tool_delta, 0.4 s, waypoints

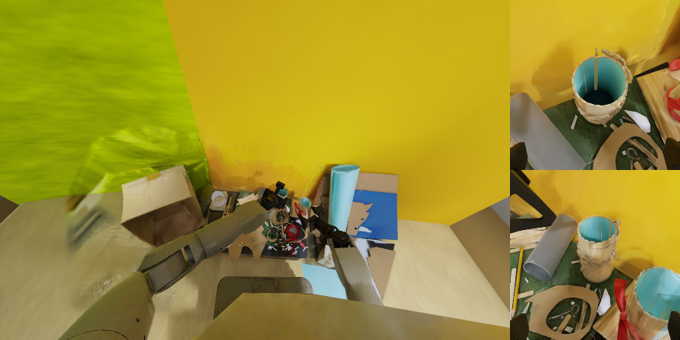R 284 796 310, -42 45 79, 89 0 47, 89. L 140 812 415, 38 69 61, 85 0 -53, 88. Base. Camera 1033, 1 80 60, 100 -1 0

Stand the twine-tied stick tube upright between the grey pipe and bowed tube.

done
